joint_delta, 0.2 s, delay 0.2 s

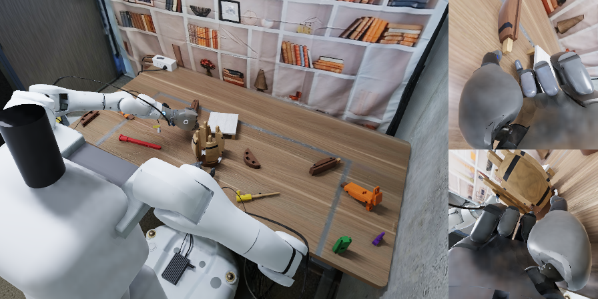R joints -39 -59 -81 -118 -159 -8 26, 414 -27 45, 100 -8 0, -8 -100 -4, 46, tips -65 -136 233, -63 -194 232, -28 -136 138, -7 -141 132, 7 -152 120. L joints 9 58 75 -95 109 -14 10, 623 182 37, 81 31 -50, 36 -93 0, 33, tips -65 146 221, -66 190 221, -32 148 126, -15 158 120, 5 162 111. Camera -231 -439 965, 60 31 -73, 46 -89 0

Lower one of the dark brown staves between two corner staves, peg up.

R500500500500500500500503 L493467503568513510531501m500500500
